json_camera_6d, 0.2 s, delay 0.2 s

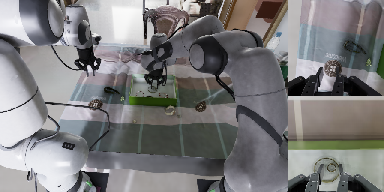R 67 -61 1142, -2 70 72, 100 5 -3, 34. L -291 -123 977, -2 70 72, 99 -6 9, 30. Camera 800, 2 -70 -72
{"right": {"position": [0.067, -0.061, 1.142], "rotation": [0.057, -0.715, 0.696, 0.998, 0.055, -0.025], "gripper": 0.034}, "left": {"position": [-0.291, -0.123, 0.977], "rotation": [-0.109, -0.713, 0.693, 0.994, -0.062, 0.092], "gripper": 0.030}}

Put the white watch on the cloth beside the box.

{"right": {"position": [0.078, -0.058, 1.093], "rotation": [-0.024, -0.718, 0.695, 1.000, -0.003, 0.031], "gripper": 0.034}, "left": {"position": [-0.291, -0.123, 0.977], "rotation": [-0.109, -0.713, 0.693, 0.994, -0.062, 0.092], "gripper": 0.030}}
